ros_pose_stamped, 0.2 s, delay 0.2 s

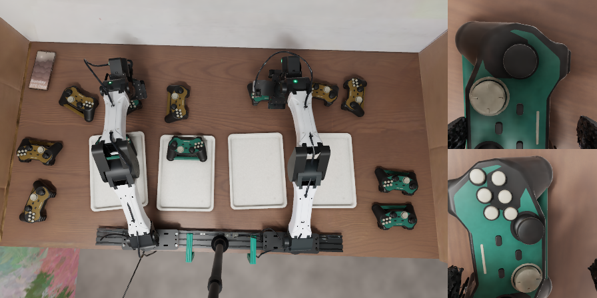R 562 -178 67, 31 21 -93, 95 1 31, 91. L 542 360 51, 30 16 -94, 23 -97 -9, 80. Camera 142 8 1147, 17 -1 -99, 2 -100 1
right_pose: {position: {x: 0.5618, y: -0.1783, z: 0.0667}, orientation: {x: 0.680, y: 0.708, z: 0.185, w: 0.039}}
right_gripper: {position: 0.0907}
left_pose: {position: {x: 0.5424, y: 0.3601, z: 0.0510}, orientation: {x: -0.979, y: -0.107, z: -0.160, w: 0.064}}
left_gripper: {position: 0.0796}

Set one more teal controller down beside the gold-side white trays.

right_pose: {position: {x: 0.5575, y: -0.1720, z: 0.0338}, orientation: {x: 0.688, y: 0.706, z: 0.166, w: 0.020}}
right_gripper: {position: 0.0914}
left_pose: {position: {x: 0.5429, y: 0.3665, z: 0.0346}, orientation: {x: -0.981, y: -0.103, z: -0.154, w: 0.064}}
left_gripper: {position: 0.0782}
